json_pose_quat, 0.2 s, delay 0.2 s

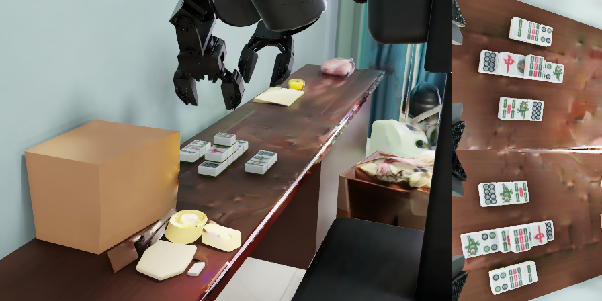R 307 -118 176, 9 51 -86, 99 -13 2, 63. L 315 146 186, 9 -50 -86, -99 -14 -3, 63. Camera -135 1104 478, 38 -86 -35, -92 -40 0
{"right": {"position": [0.307, -0.118, 0.176], "rotation": [0.167, -0.723, -0.637, -0.209], "gripper": 0.063}, "left": {"position": [0.315, 0.146, 0.186], "rotation": [0.164, 0.724, -0.637, 0.210], "gripper": 0.063}}

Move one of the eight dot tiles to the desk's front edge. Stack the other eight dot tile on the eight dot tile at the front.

{"right": {"position": [0.311, -0.111, 0.179], "rotation": [0.177, -0.684, -0.686, -0.174], "gripper": 0.062}, "left": {"position": [0.311, 0.139, 0.179], "rotation": [0.174, 0.686, -0.685, 0.173], "gripper": 0.062}}
